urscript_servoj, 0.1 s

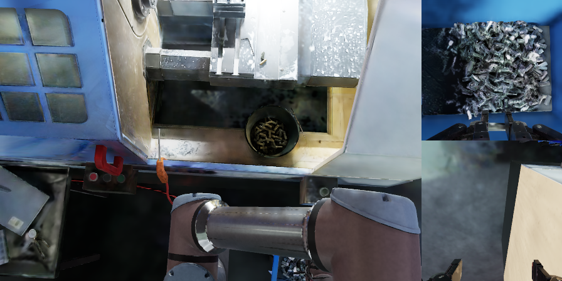R joints 46 -126 110 -95 -70 -41, 376 -438 735, 48 0 -88, -2 100 -1, 87. L joints 0 -47 134 -177 -90 -81, 135 -21 136, 0 0 -100, 13 99 0, 23. Camera 146 307 1351, 22 6 -97, 7 -100 -5
servoj([0.7997, -2.2051, 1.9276, -1.6555, -1.2301, -0.7164]) # right
rq_move(1) # right
servoj([0.0085, -0.8219, 2.3437, -3.0840, -1.5792, -1.4203]) # left
rq_move(187) # left

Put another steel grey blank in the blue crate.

servoj([-0.1330, -0.5916, 2.2655, -3.2360, -1.5787, -1.3745]) # left
rq_move(254) # left
